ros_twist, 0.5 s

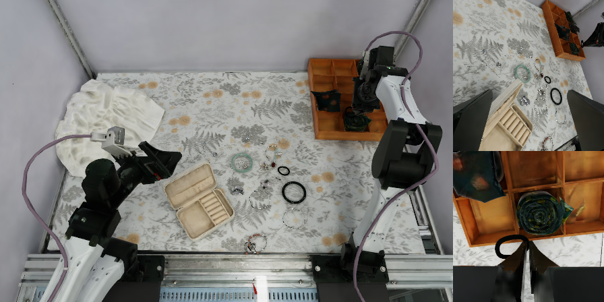R 468 -384 128, 46 -8 -89, -16 -99 1, 4. L 235 188 244, 87 -44 -20, -23 -73 64, 92. Camera -180 10 971, 51 2 -86, 1 -100 -2

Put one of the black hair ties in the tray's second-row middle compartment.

right_twist: {linear: {x: 0.095, y: -0.048, z: -0.025}, angular: {x: 0.01, y: -0.03, z: -0.04}}
right_gripper: {position: 0.000}
left_twist: {linear: {x: 0.000, y: 0.000, z: 0.000}, angular: {x: 0.00, y: 0.00, z: 0.00}}
left_gripper: {position: 0.092}
